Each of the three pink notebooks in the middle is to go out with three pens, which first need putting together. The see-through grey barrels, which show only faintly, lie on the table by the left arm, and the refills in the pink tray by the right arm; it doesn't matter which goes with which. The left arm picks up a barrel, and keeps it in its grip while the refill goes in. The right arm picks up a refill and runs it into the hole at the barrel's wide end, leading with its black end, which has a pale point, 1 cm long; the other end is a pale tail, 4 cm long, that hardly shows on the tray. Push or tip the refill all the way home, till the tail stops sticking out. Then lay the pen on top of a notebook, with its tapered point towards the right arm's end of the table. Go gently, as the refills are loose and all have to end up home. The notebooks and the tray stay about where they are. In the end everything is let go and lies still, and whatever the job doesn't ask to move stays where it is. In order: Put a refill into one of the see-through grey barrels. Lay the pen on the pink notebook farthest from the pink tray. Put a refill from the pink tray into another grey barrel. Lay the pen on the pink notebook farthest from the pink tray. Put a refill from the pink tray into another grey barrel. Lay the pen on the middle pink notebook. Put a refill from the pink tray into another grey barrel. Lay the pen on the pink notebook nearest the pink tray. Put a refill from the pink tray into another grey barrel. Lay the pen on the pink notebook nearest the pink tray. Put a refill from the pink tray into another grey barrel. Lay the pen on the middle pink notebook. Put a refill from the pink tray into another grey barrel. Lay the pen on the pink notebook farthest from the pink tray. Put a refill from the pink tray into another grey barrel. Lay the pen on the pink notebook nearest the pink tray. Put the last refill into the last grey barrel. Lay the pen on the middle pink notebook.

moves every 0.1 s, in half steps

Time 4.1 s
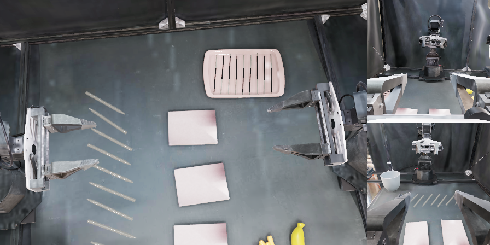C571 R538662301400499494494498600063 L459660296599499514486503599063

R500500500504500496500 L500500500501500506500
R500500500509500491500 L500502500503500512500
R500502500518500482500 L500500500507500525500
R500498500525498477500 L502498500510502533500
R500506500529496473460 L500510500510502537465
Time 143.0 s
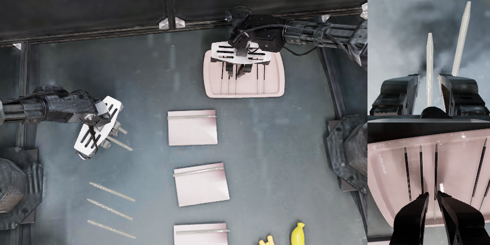C571 R533733363500600500600500491009 L449734318501600499453500412025

R508508497
R508508497
R508508497
R508508497
R508506497
R508506497
R508506499498500498490 L502502502502500500475
R508506499498500498490 L502502502502500500475
R504502500 L500502500500500500488
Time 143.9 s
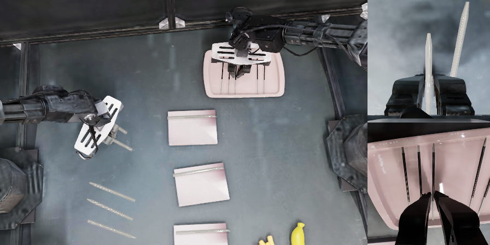C571 R533734363501600499600499491002 L449734318501600500453501412007

R504502500 L500500498500500500494
R502502498 L500500498500500500494
R504502498 L500500498500500500494
R504502498
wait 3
R500496502502500500499 L502496500
R498492502 L504492502502500498494
R495480506504500504499 L509480505503500492494
R491468507507500509499 L515468508505500489494
R484450502507500513499 L523454509506502483494
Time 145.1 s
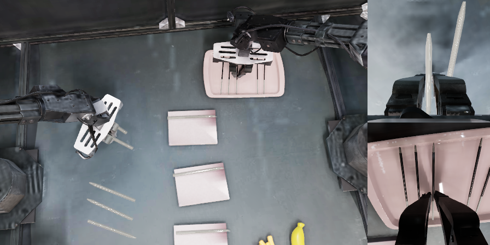C571 R534732363500600500600500491002 L450731319505600501454503411007

R474436499504500519498 L531448508504504480494
R471430475495500524499 L538448500498512478494
R471426456487502527498 L547446497493516475494
R475434455485502525498 L548450499491514475494
R471426432483502526498 L565438493489516471494
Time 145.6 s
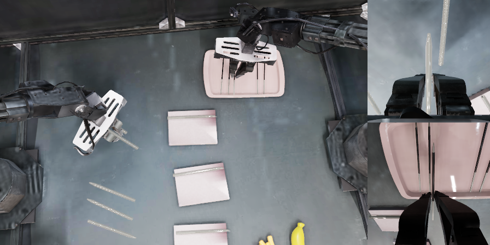C571 R530721356486599492599513490002 L456723317518598496446507416007

R468414410479502528498 L584426485486522466494
R466404394477502528498 L599414477484526464494
R463402383477498528498 L603408475484524462494
R463404381477498528498 L606408474484524460494
R465404383475500527498 L606410472484524460494
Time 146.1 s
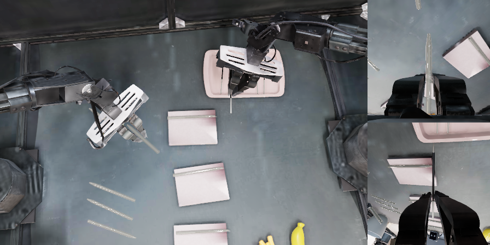C571 R525703335468592476595529485002 L475707311539589479433512427007

R467406384475500525498 L608408470487524458494
R467404384475500525498 L606406468489524458494
R469406382475500525498 L606406468489524456494
R469406380473500525498 L602406467489524455494
R473416396477500524498 L581422475492520459494
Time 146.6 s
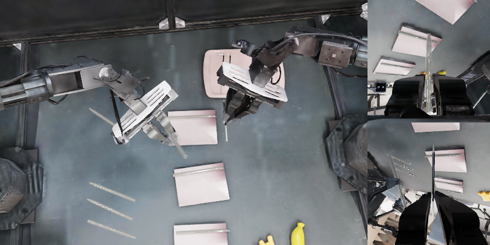C571 R519684311454579460589540477002 L495692304557573462425526439007

R476426411482498520498 L561438481494514465494
R479434421482498518498 L548446485495512469494
R484452442487500513498 L537456492496508477494
R482448442488500515498 L527462495498506484494
R481442436486500517498 L520468498500504486494
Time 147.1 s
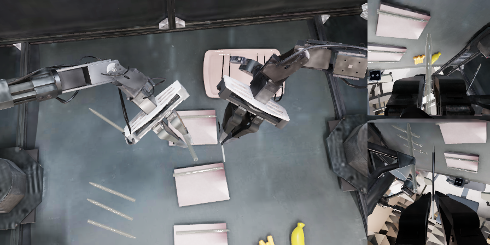C571 R516674298446569452584546472002 L501687301563563455425533442007

R480436423484498518498 L520468498502504486494
R486448442487498513498 L516470500501502488494
R485448440487498513498 L516472502501502490494
R481438437484500516498 L512472501501502490494
R480430427482500520498 L512474503503502490494
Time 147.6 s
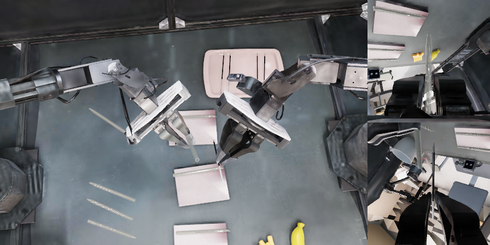C571 R513666285441560445581549467002 L502686301564562454426535443007

R483438440486500519498 L512474501503500492494
R484442448486500517498 L510476503503500492494
R483448454486500515498 L508478503503500494494
R485450456486498515498 L506482501
R486454460488498515498 L502486500
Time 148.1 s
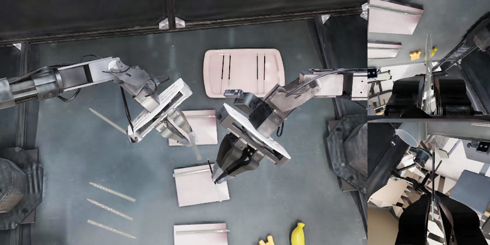C571 R511659276437550441576552462002 L504684302565561455426537443007

R489460469492498513498 L500492498
R488470481495498509498 L500494498
R487480489495498508498 L500496498
R488486497497498508498
R490492501
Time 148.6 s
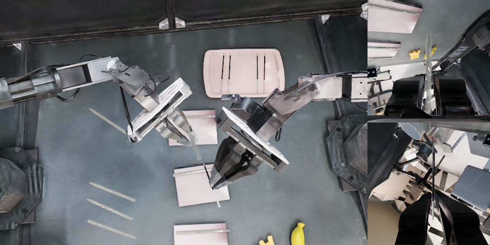C571 R510657274435545439575554461002 L504683301566560455427538444007

R491496505
R491500505
R494500503
R494500501
R494498497
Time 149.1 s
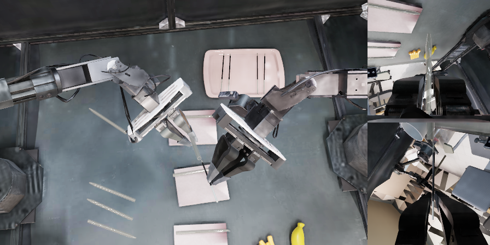C571 R509658276435545439574555461002 L504683301566560455427538444007

R496496496
R496494496
R496494496
R496494496
R496494496
